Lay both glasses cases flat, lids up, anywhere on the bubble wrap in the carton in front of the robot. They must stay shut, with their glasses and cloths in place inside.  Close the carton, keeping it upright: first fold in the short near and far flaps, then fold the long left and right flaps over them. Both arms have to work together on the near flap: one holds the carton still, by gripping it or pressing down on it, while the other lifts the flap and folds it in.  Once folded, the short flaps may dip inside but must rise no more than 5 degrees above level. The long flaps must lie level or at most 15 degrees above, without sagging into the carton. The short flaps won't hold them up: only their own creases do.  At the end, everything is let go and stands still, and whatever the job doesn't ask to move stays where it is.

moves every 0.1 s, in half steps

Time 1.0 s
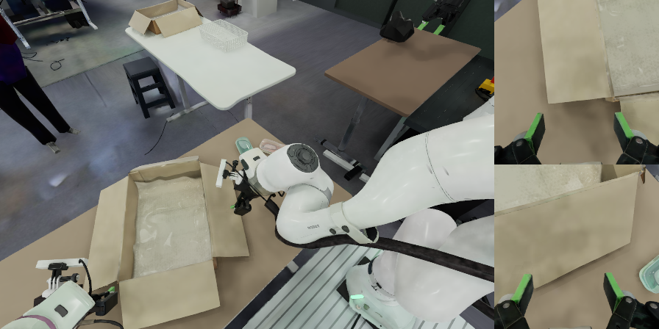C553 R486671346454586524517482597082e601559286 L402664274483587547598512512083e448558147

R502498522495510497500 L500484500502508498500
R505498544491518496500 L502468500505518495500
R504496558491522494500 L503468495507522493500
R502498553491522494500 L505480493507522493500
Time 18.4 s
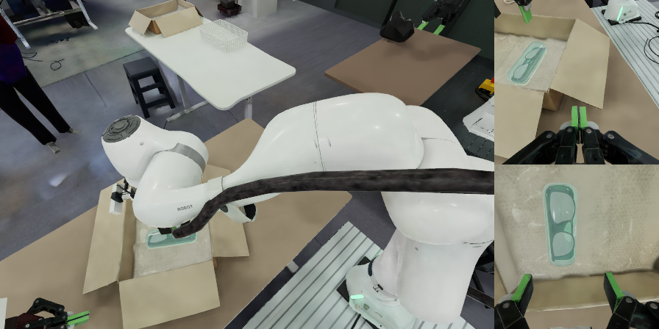C553 R444658322500600500485500599082e559571301 L408657261573559536545500410000e399576130

R511486502
R497516496
R498506500
R500492502
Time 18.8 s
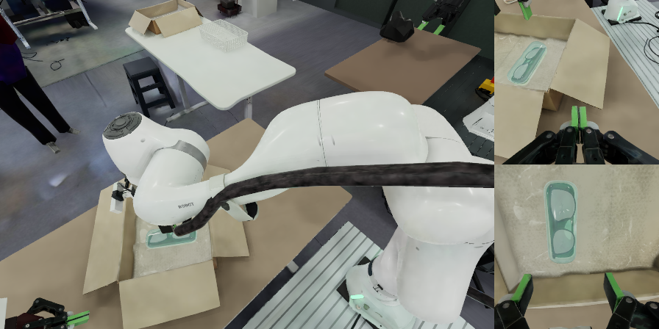C553 R444658322500600500485500599082e560570301 L408657261573559536545500410000e399576130

R502496502
hold
hold
hold
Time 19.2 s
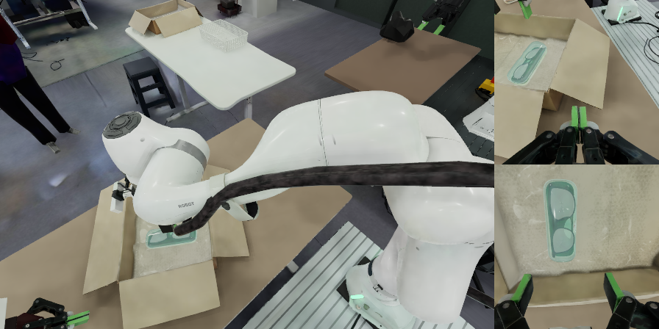C553 R444658322500600500485500599082e561570302 L408657261573559536545500410000e399576130

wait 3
R521504555500506500500e508498509
R586518691502524498500e533490530
R691532839502546498500e566480552
R645524734498530500500e550486537
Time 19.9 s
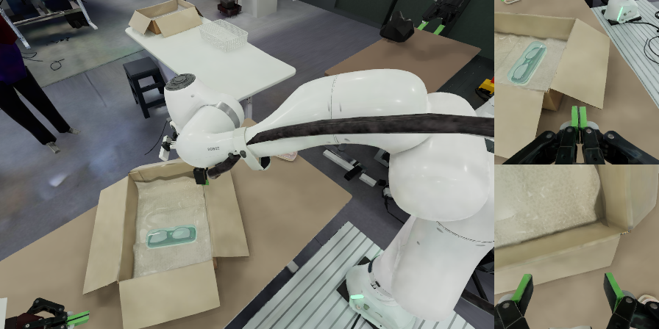C553 R469662368502600501507499600082e568568308 L408657261573559536545500410000e399576130

R696524711498532502500e560484527
R767524709502548500500e572480514
R745522693500536502500e567484517
R704518620498526509500e555488507
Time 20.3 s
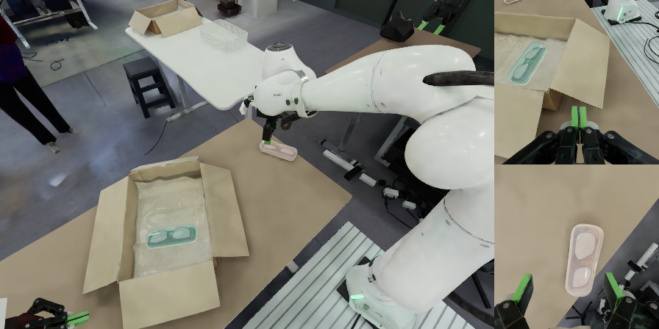C553 R517666407500600500534500594082e582565313 L408657261573559536545500410000e399576130

R595510534500520500500e524494495
R607510544500514500500e524494499
R536500515
R464498483
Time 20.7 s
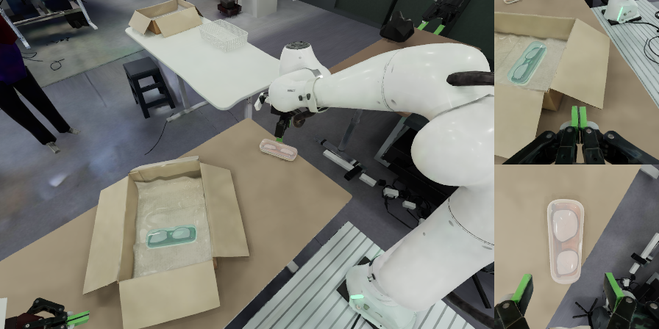C553 R529667412500600500541500591082e585564312 L408657261573559536545500410000e399576130

R489502494
R516502509
hold
R484500493
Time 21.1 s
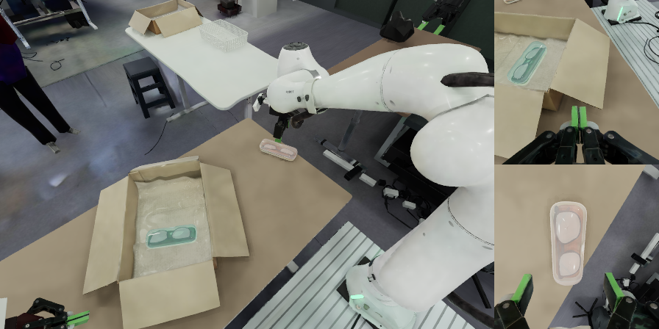C553 R529667412500600500541500591082e585564312 L408657261573559536545500410000e399576130

hold
R507500505
hold
R497500496
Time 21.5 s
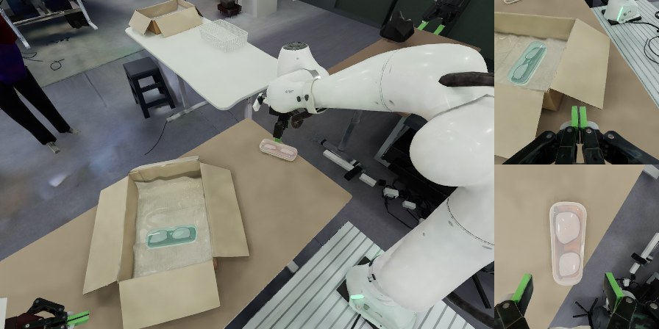C553 R530667412500600500541500591082e584564312 L408657261573559536545500410000e399576130

hold
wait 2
R500530500
R498558500
R496570503
